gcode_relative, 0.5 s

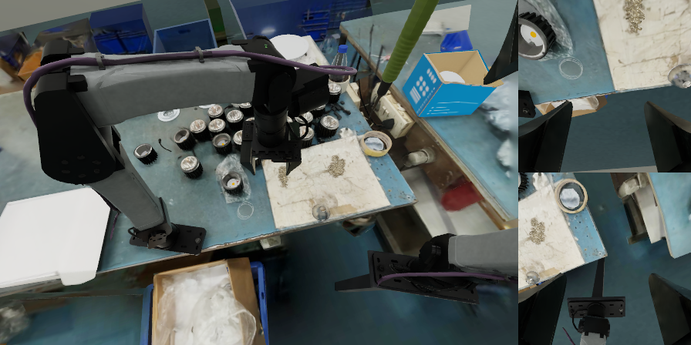R 275 -355 329, 51 -1 -86, -3 -100 0, 87. L 169 50 144, 14 5 -99, 11 -99 -4, 75. Camera -89 0 571, 49 15 -86, 16 -98 -8

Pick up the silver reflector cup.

T2 G91 G1 X-26.8 Y-92.8 Z-60.6 A-0.8 B5.2 C1.9 S69.4
